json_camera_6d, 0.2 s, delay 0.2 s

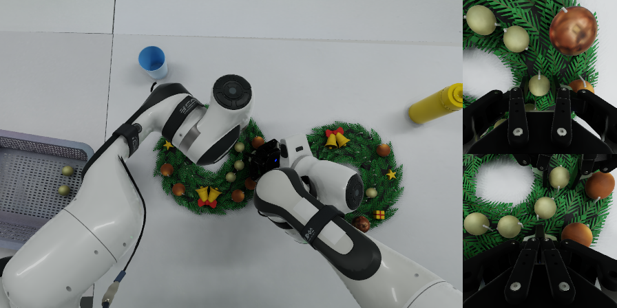R 52 5 845, -54 -19 82, 50 -85 13, 0. L -5 -60 854, -2 14 99, 59 -80 13, 37. Camera 867, 1 -15 -99
{"right": {"position": [0.052, 0.005, 0.845], "rotation": [-0.673, -0.481, -0.562, 0.503, -0.855, 0.130], "gripper": 0.000}, "left": {"position": [-0.005, -0.060, 0.854], "rotation": [-0.806, -0.588, 0.069, 0.592, -0.796, 0.128], "gripper": 0.037}}

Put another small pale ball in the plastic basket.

{"right": {"position": [0.055, 0.008, 0.861], "rotation": [-0.682, -0.484, -0.548, 0.499, -0.856, 0.135], "gripper": 0.000}, "left": {"position": [-0.006, -0.059, 0.851], "rotation": [-0.807, -0.586, 0.075, 0.590, -0.797, 0.129], "gripper": 0.037}}
